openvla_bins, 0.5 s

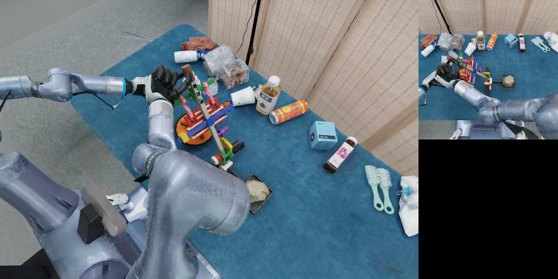R -60 -182 667, 78 -56 29, -52 -32 79, 24, tips -7 96 114, -21 119 142, -24 79 88, -41 80 80, -57 82 66. L -133 -109 798, 73 68 -11, 60 -55 58, 70, tips 3 87 134, 19 144 151, 19 78 80, 37 82 73, 54 83 64. Camera 850, 0 -46 -89

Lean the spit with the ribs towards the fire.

125 126 133 126 130 127 0 128 128 128 128 128 128 128 128 128 128 128 128 128 128 128 90 115 121 134 96 124 210 128 127 129 128 128 128 128 128 128 128 128 128 128 128 128
